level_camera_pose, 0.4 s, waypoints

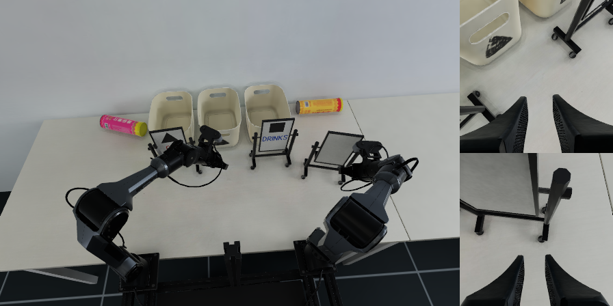R 416 774 417, -1 89 46, 100 3 -5, 22. L -74 771 482, 34 84 42, 83 -6 -55, 25. Camera 941, -2 84 55, 100 3 0
R604693354499589546600503495022 L482693370534584542583494445025

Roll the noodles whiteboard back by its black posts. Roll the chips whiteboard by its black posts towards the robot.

R588692356516590539594498465021 L452692361531585542588491454026
